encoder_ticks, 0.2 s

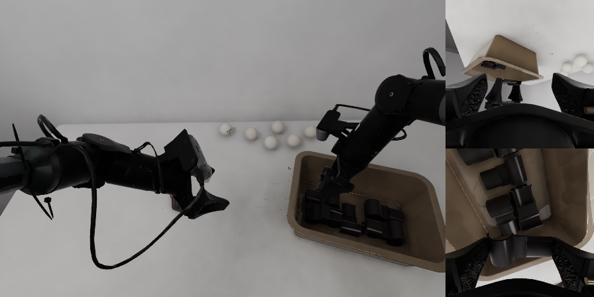R joints 8 103 -69 15 61 -54, 325 -200 126, -4 22 -97, -81 56 16, 80. L joints -14 93 -45 -75 47 107, 282 54 171, 18 -76 -63, 94 33 -13, 80. Camera 17 31 586, 66 1 -75, 0 -100 -2
2142,3220,1258,2220,2740,1433,80,1889,3108,1532,1192,2578,3260,80

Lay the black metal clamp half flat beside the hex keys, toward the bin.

2266,3253,1190,2248,2741,1747,69,1889,3108,1532,1192,2578,3260,80
